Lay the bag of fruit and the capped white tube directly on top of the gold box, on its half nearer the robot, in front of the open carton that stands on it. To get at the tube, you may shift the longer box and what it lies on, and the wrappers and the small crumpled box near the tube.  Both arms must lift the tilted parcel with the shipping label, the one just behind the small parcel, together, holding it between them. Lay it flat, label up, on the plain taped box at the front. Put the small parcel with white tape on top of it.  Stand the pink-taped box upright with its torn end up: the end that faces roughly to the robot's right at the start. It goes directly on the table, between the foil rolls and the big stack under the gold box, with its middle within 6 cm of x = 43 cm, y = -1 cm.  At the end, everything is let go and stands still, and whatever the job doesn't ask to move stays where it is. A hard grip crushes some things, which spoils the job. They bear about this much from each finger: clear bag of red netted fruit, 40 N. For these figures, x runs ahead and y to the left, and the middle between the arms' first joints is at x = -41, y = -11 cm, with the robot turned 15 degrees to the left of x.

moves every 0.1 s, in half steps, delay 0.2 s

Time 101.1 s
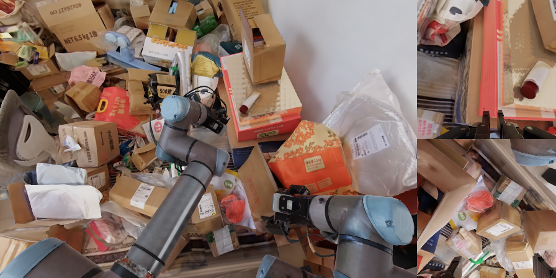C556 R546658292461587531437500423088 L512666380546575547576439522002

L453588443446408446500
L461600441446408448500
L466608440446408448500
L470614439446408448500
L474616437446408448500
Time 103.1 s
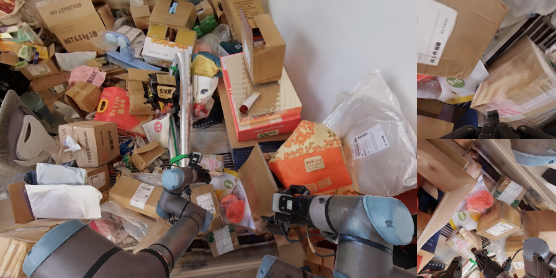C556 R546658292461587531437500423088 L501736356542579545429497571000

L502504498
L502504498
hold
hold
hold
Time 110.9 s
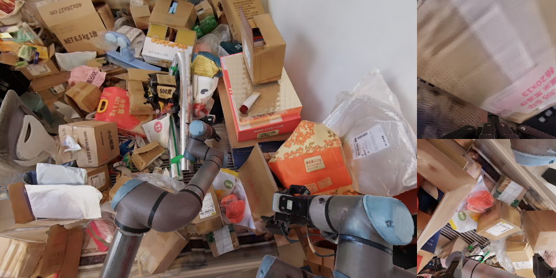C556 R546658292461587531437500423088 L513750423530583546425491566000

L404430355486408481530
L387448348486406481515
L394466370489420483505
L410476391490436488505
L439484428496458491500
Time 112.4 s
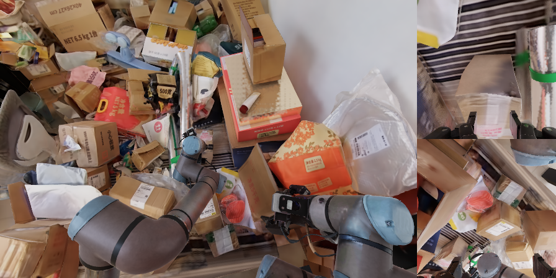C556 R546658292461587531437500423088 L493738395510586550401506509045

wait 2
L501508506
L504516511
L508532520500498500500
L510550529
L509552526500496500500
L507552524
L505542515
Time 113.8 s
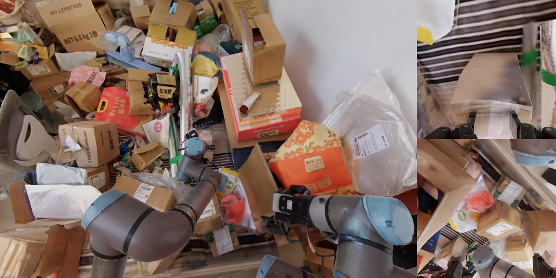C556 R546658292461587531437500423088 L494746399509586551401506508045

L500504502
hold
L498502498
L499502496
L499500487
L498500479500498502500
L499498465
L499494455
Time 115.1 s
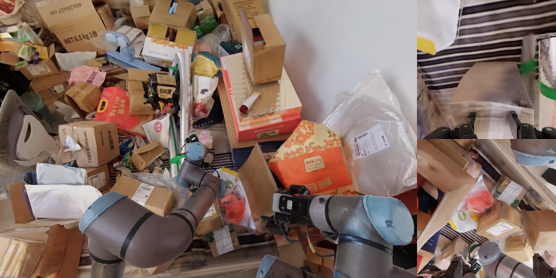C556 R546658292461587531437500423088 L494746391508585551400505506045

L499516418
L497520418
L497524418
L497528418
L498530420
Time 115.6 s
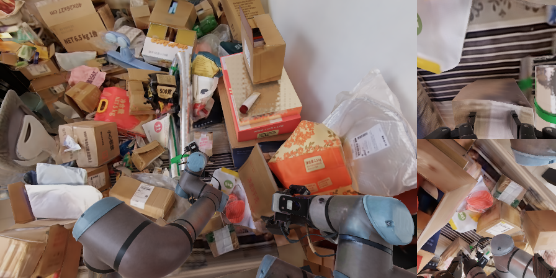C556 R546658292461587531437500423088 L494748380506585552400505505045

L498532430
L499534438
L500536461500502502500
L502538480500504502500
L502540498502508502500
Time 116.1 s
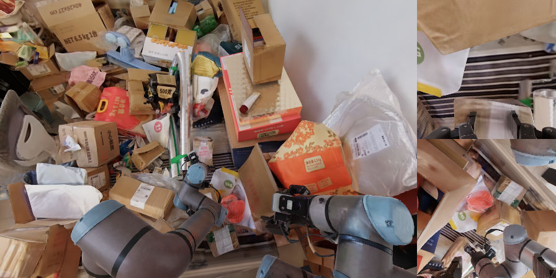C556 R546658292461587531437500423088 L494753369506586551400504505045

L504544511501510504500
L505542526501510504500
L506540538501512504500
L507538546502512502500
L507538553504512503500
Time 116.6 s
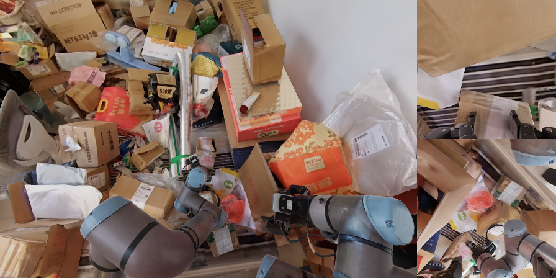C556 R546658292461587531437500423088 L495760370507586551400502509045

L509532563504510503500
L510528570502510502500
L511520582502506502500
L512514588
L515508595
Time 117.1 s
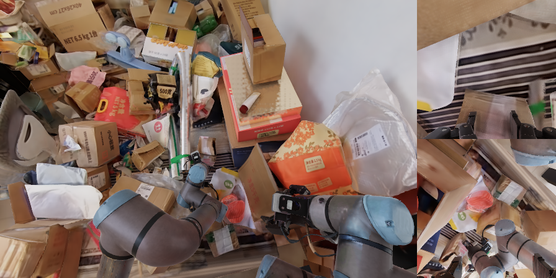C556 R546658292461587531437500423088 L496765379508585552401501514045

L514504599
L516504601
L515502603
L514502601
L514502601
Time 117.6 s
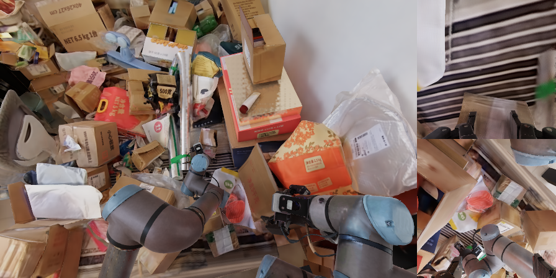C556 R546658292461587531437500423088 L499766394508585552401500515045

L511502586
L510500571
L506500548
L502500529
L501500516
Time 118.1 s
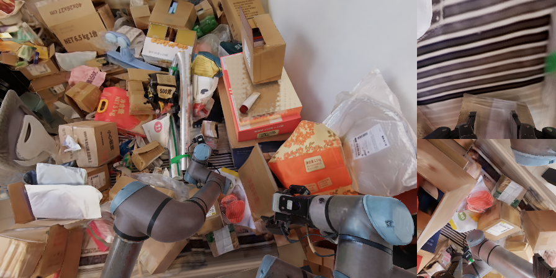C556 R546658292461587531437500423088 L501767407508585552401500515045

L500498508
L499498504
hold
hold
L499496494500500500509
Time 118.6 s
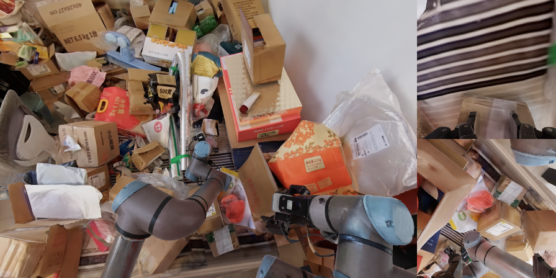C556 R546658292461587531437500423088 L501767409508585552401500515045

L499496487500500500509
L498484471500500500509
L497472456500500500509
L493444435
L491424416
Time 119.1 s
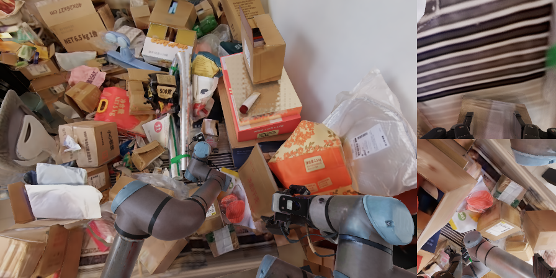C556 R546658292461587531437500423088 L500766407508585552401500515054

L484392403
L478368391
L475348384
L472338380
L472346388
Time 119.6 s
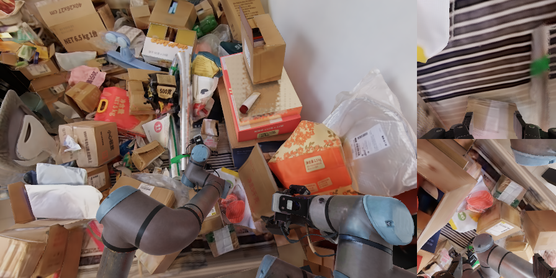C556 R546658292461587531437500423088 L498752394508585552401500515054

L473356396
L479386416
L483410435
L489440457
L494464472
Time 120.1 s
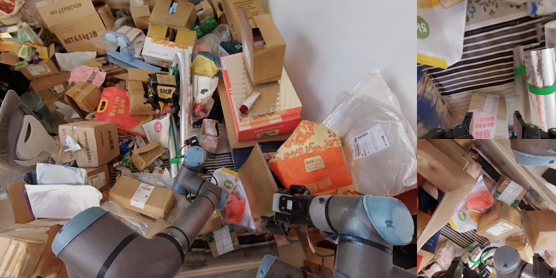C556 R546658292461587531437500423088 L494731379508585552401500515054

L497480483
L500490490
L501494494
L501496496
L500496498
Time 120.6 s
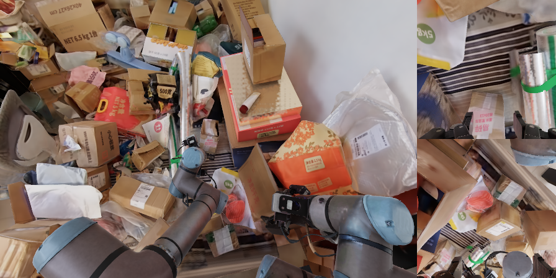C556 R546658292461587531437500423088 L493727376508585552401500515054

hold
hold
hold
hold
hold
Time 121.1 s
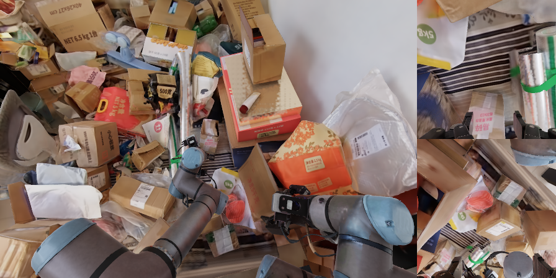C556 R546658292461587531437500423088 L493726375508585552401500515054

R495510503502496498460 L498502491498506498500
R490520508505494497460 L493502482496512497500
R480546518510484490460 L484500458491528496500
R472570527513478486490 L474498437487540495500
R459604538521466478460 L463496404479560494500
R447632550526458473460 L452496378475576491500
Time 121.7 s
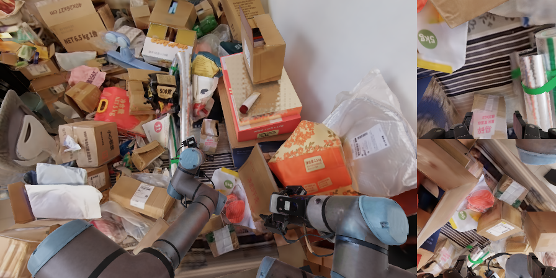C556 R544661293462587532440503420061 L492726372513586549402502522054

R435658558531450468460 L445498354469590490500
R425674564536444465460 L440500338468598487500
R421686567538440463460 L436514329464604486500
R418692569538438463473 L434526325464606484500
R417696566539436461488 L436546327464606484500
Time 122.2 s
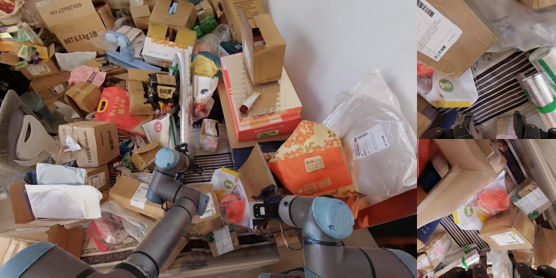C556 R536683302468587536463524410013 L485727352532591525421512560054

R417696566539436461493 L437562332464604484500
R419692563539438461500 L444568349468594485500
R422688561538438463500 L450570367470584486500
R432666553534446466500 L461562396476564489500
R441648547531452470500 L470550420481550492500
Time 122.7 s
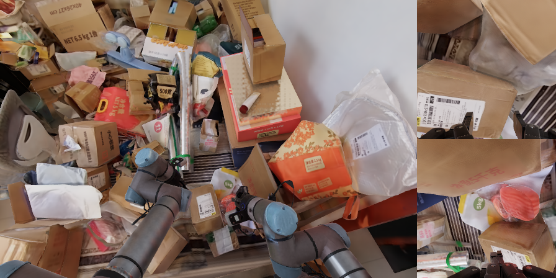C556 R524711313472585544500546411001 L475735327542590487463529588054

R454616535523462476500 L480532449489532494500
R466588528518472481500 L488520471493518496500
R478558516511482488500 L493512484496510497500
R486534509506488493500 L495506493
R493520505503494496500 L498504498
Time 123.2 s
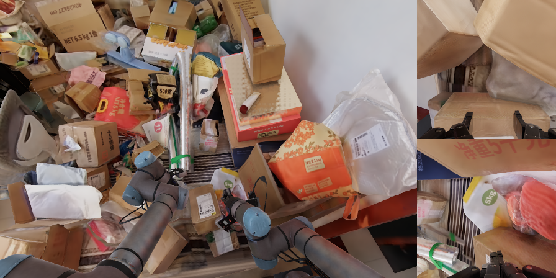C556 R516730320473583549525556421001 L472741318541587472483537591054

R498510502
R498506500
hold
hold
hold
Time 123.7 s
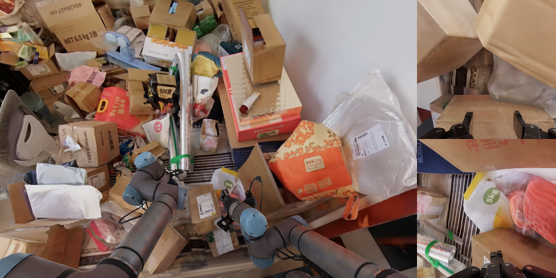C556 R515732320473582550528556422001 L472741317541587471484538591054

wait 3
R500506502 L502506498
R499514504 L507514495
R498534508 L513530488502500502500
R498552510502500502500 L520546482
R498564512 L525556479
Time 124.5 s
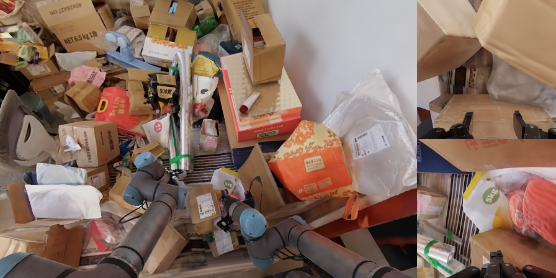C556 R515734320473582550528556422001 L472742318541587472484537591054

R499570514 L525562477
R496562511 L525556479
R494554509 L524548483
R491538506 L523534488
R487528501 L522522492
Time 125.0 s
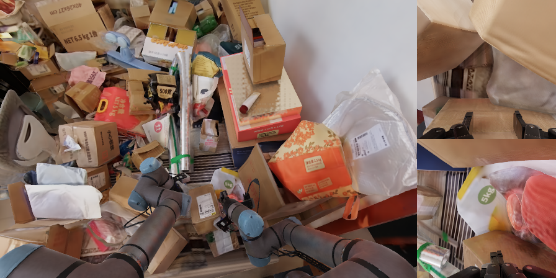C556 R514743322472582550528557423001 L475750315540587472484537592054

R487516501 L517512495
R487510501 L515508497
R491504502 L511504498
R493502503 L507504497
R496500501 L505502497
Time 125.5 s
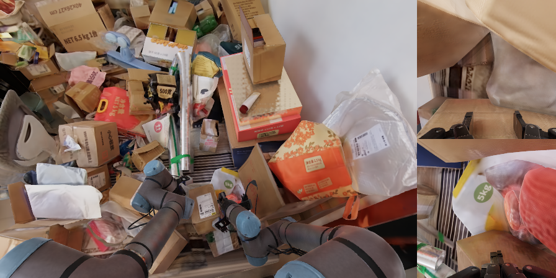C556 R513747322472582550528557422001 L478752314540587472483537591054

L505502497
L503502496
L502502498
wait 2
R498494502 L504496499
R496490501 L506490499
R498474502 L507474497500498502500
R498458500502498502500 L507456497
R498428500504496503500 L507424497504496503500
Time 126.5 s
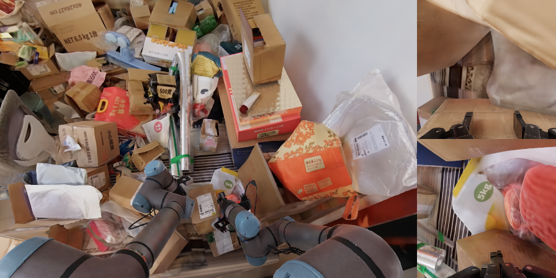C556 R512746322472582550528557422001 L478752314540587472483537591054

R500404500505494505500 L507398495505496505500
R498374498509490508500 L504364489511492508500
R495350495512488511500 L503340484512490511500
R483336484516484513500 L490324469516486513500
R473328474517482516500 L478314457518484514500
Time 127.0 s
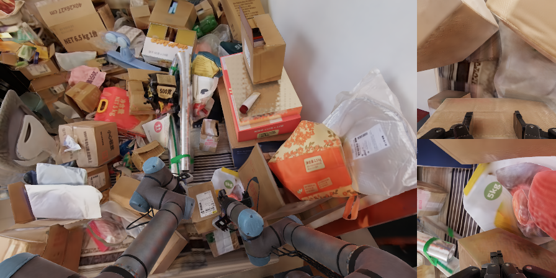C556 R512733322469580551528559425001 L479739313538589475479535592054

R451338453519480518500 L459324434519482516500
R432350437519480518500 L440336418521480517500
R405378415521480519500 L414366394521480517500
R386402399521480519500 L397392378521480517500
R371432385519480518500 L381422365519482516500
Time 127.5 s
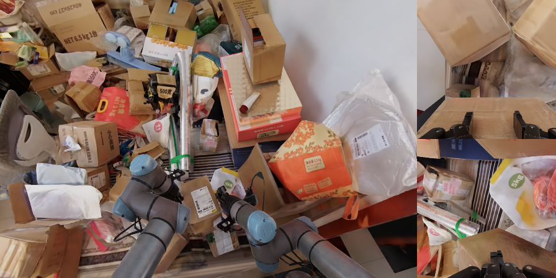C556 R506709317458572555530569434001 L473712305532594487468524592054

R359454374519480518500 L369448354519482516500
R356476370517482516500 L365472353517484516500
R356492368515484515500 L365490353516484513500
R367508376514486513500 L375508366514488511500
R377518386512488513500 L385520376512490511500
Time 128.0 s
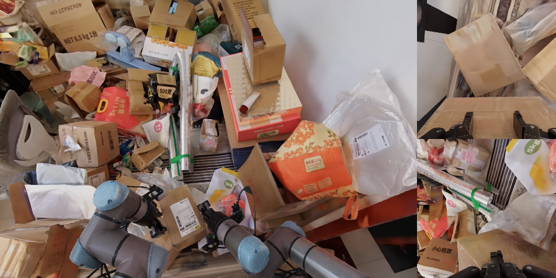C556 R486701299446562557530577444001 L454702284525597499458511590054

R397526405508490510500 L405528398509492508500
R416530423507492508500 L423534419507494506500
R440528445503496505500 L447532442
R459526461 L463528460
R474518476 L479520475
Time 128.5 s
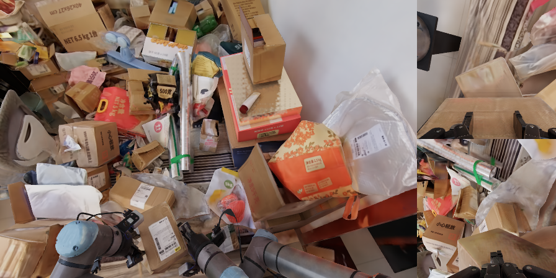C556 R470705285441557557528581449001 L439706269520598505453505588054

R484510487 L489512485
R491504492 L495506493
R495500497 L498504498
R496500497
hold
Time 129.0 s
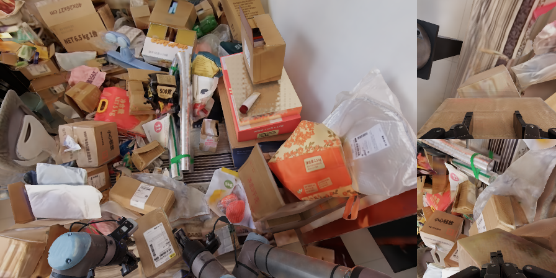C556 R467707282440556557528581449001 L436708265519598506453504588054

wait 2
R498500498 L500504500
R498504498 L500508500500502498500
R499512496502502500500 L500514500500504498500
R499518496 L500522500502506498500
R499522496502504498500 L500524500
R499522494 L500524500
R499518496 L502520500
R499514496 L502516500
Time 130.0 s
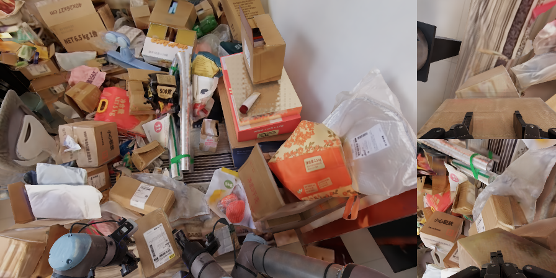C556 R467709281441556558528582450001 L435711266520598506454503589054

R500508498 L502510500
R500506498 L502506498
L502504498
hold
hold
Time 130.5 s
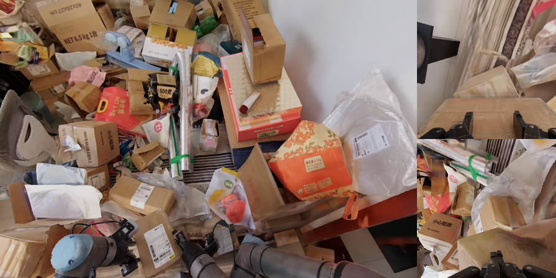C556 R466711281442556559528582450001 L435712266520598507455503589054

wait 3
R502502498 L500500498
R504502501 L498500498
R514496503 L491494494
R522492505 L484490490
R533470497 L476466487
R545450489 L470442486
R544442483 L472432488
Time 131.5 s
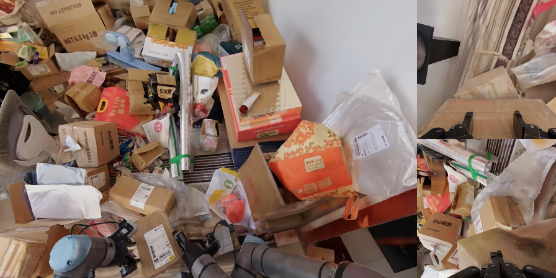C556 R468710281441556559528582450001 L434712265520598507455503589054

R541440480 L476430489
R530456484 L483446492
R520470490 L491464494
R513484495 L495480497
R507494497 L498490498
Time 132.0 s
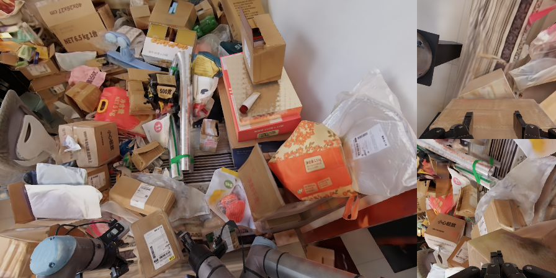C556 R473702279441556559528582450001 L430703263520598507455503589054

R504498499 L498496498
R504500499
hold
hold
hold
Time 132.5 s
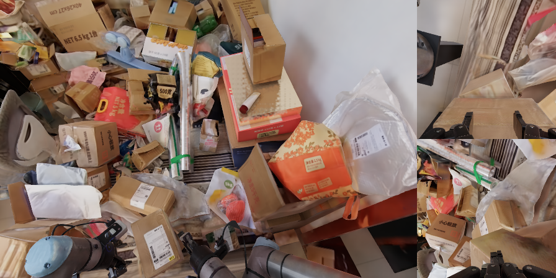C556 R474701278441556559528582450001 L430701263520598507455503589054

hold
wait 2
R502502498498506502540 L511500506498502500460
R507504497495510503540 L522500511494502499460
R517508495489524506540 L550498523488506498460
R528512494484534507540 L577496532482508496490
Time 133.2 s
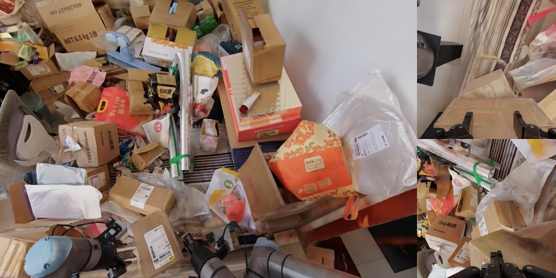C556 R475701278442556559527582449001 L430702263520598506455504589054

R541518488475552511539 L613494548475510495461
R552520486469566514523 L643492560469514493476
R563524483464578517509 L671492572465516493486
R570526480459588520509 L690490580461518492486
R574526477457594522500 L697500582458518493500
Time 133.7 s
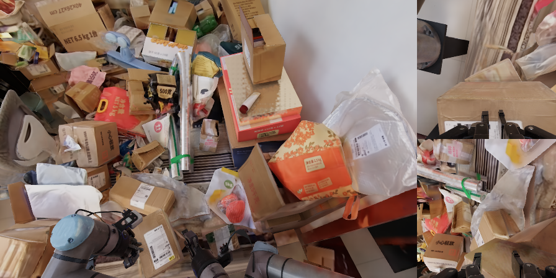C556 R480704277454561565509575435047 L445701270523597494460515590002

R577528475457596522500 L697510582458518493500
R581534474455598521500 L690536579460518494500
R583540472455598521500 L681560575463516492500
R590558472455596519500 L666594567467514493500
R594574469455596519500 L652622564469514493500
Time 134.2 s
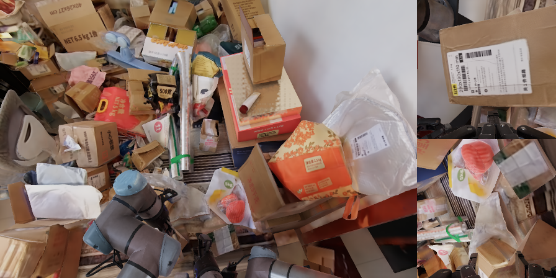C556 R492710273480574565466557425050 L474702282525592471470536588000

R603602466457594520500 L641650558473512494500
R608624463457592520500 L632668554475512495500
R613644460459588518500 L624674551477510495500
R614656461460586516500 L616676549478510495500
R604646462464576515500 L604660542480508496500
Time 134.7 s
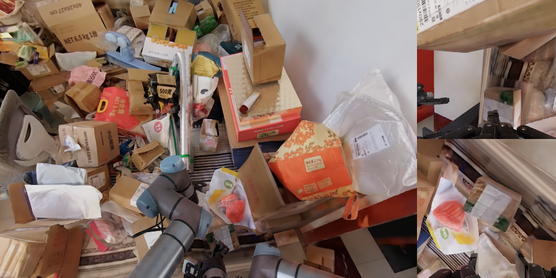C556 R507724268500586551428535441050 L495722292526586456477550584000

R593634466469566514500 L592644538482508496500
R573606472475552511500 L572612529486506497500
R555582479482540508500 L555588522490506498500
R536552485487526505500 L536558514494504499500
R520532492493516503500 L523534507
